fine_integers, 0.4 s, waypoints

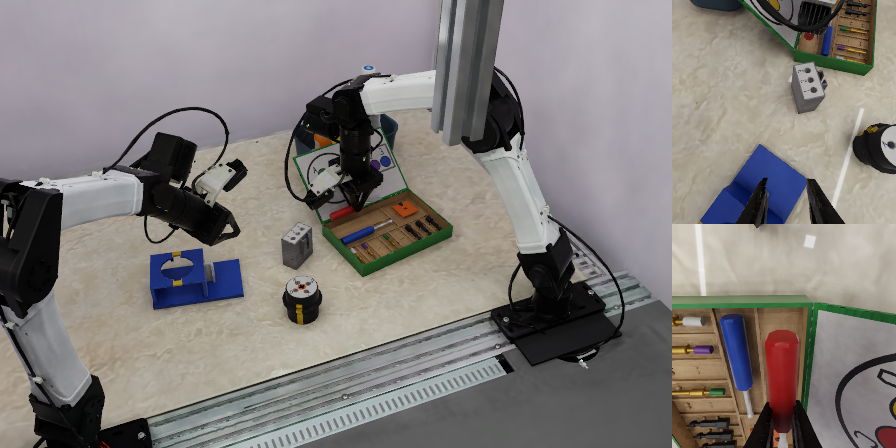R 341 -173 64, 2 -3 -100, 98 19 1, 15. L 276 96 138, 28 -61 -74, -90 -43 1, 26. Camera -643 245 909, 72 -27 -64, -36 -93 -1
34105,-17304,6445,19833,23975,-137,1504,27635,9570,13847,22093,-13921,8439,2625

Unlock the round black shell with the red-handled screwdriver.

33919,-17607,6251,19837,24061,-441,0,27844,9293,14096,21994,-13912,8629,2591
